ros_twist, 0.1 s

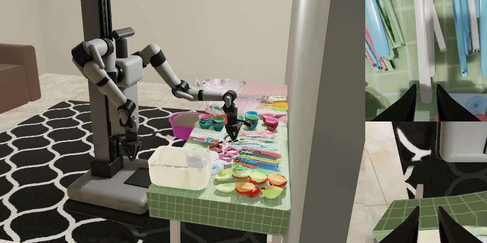R 168 -282 79, 0 -1 -100, 1 100 -1, 21. L 530 249 17, 15 -2 -99, -3 -100 1, 23. Camera 910 -1657 821, -32 88 -34, 94 34 0

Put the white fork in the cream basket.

right_twist: {linear: {x: 0.000, y: 0.000, z: 0.000}, angular: {x: 0.00, y: 0.00, z: 0.00}}
right_gripper: {position: 0.021}
left_twist: {linear: {x: 0.000, y: 0.000, z: 0.000}, angular: {x: 0.00, y: 0.00, z: 0.00}}
left_gripper: {position: 0.024}
